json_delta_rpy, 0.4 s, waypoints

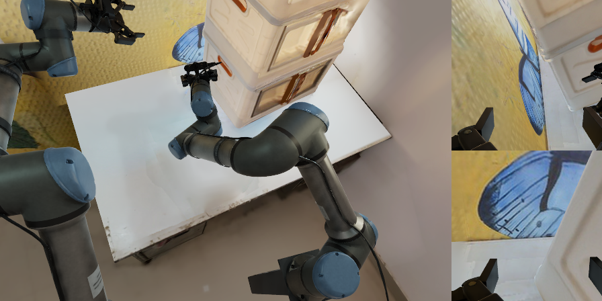R 871 -173 129, 90 -16 -42, -7 -97 21, 87. L 882 38 370, 37 -84 -40, -88 -19 -43, 88. Camera 64 33 1002, 42 -23 -88, -24 -96 14

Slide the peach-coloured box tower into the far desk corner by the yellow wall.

{"right": {"position": {"x": 15.4, "y": -26.0, "z": 3.6}, "rotation": {"roll": -0.2, "pitch": -0.2, "yaw": -0.5}}, "left": {"position": {"x": -0.1, "y": -0.2, "z": 0.0}, "rotation": {"roll": 0.0, "pitch": 0.0, "yaw": -0.1}}}
